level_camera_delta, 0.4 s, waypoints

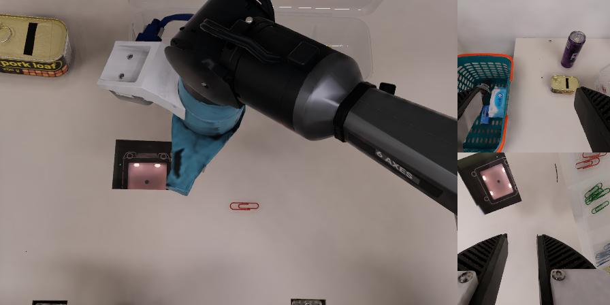R 18 627 247, -3 99 12, 33 -10 94, 28. L -303 360 203, -1 60 80, 100 -2 3, 94. Camera 699, 7 94 34, 100 -7 0

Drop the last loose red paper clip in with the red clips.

R563523440481457496500 L500500500
